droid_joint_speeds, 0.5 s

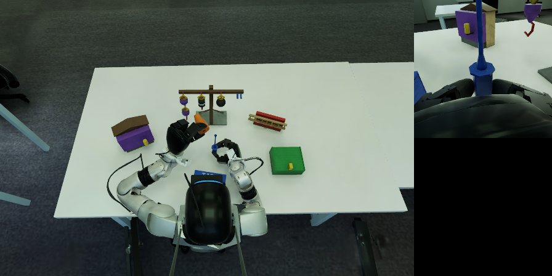R joints -20 -11 14 -38 13 84 -21, 312 -28 77, 30 93 -21, 95 -32 -4, 18, tips -28 74 127, -28 99 122, -56 44 53. L joints -45 56 -40 -34 14 20 44, 289 14 290, 45 -88 -16, -3 -20 98, 37, tips 25 60 123, 30 109 125, 53 41 49. Camera -126 -10 995, 48 1 -88, 0 -100 -2

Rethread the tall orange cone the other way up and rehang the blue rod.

[0.00, 0.00, 0.00, 0.00, 0.02, 0.00, -0.03, 1.00, 0.000, 0.000, 0.000, 0.000, 0.000, 0.000, 0.000, 0.000, 0.000, -0.14, -0.07, -0.21, 0.22, 0.70, 0.00, 0.07, 0.75, 0.000, 0.000, 0.000, 0.000, 0.000, 0.000, 0.000, 0.000, 0.000]
